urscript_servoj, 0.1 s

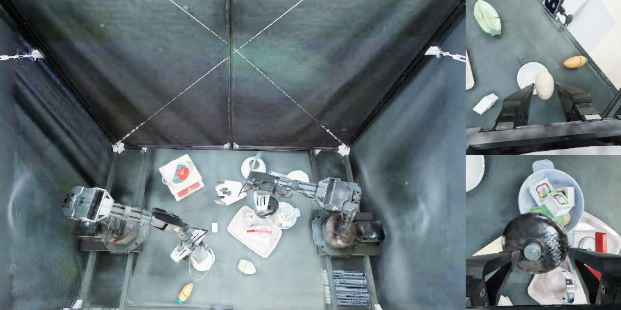R joints -21 14 8 3 91 161, 102 -158 110, -19 -37 -91, -98 7 17, 60. L joints -5 -2 40 -38 40 61, -117 137 81, -42 -24 -87, -72 68 16, 39. Camera -228 -13 1246, 45 0 -89, 1 -100 0
servoj([-0.3682, 0.2472, 0.1413, 0.0558, 1.5920, 2.8184]) # right
rq_move(3) # right
servoj([-0.0884, -0.0428, 0.7060, -0.6591, 0.6936, 1.0713]) # left
rq_move(93) # left

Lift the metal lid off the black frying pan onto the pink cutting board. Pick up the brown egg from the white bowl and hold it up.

servoj([-0.3866, 0.2746, 0.1133, 0.0637, 1.6113, 2.8440]) # right
rq_move(0) # right
rq_move(163) # left
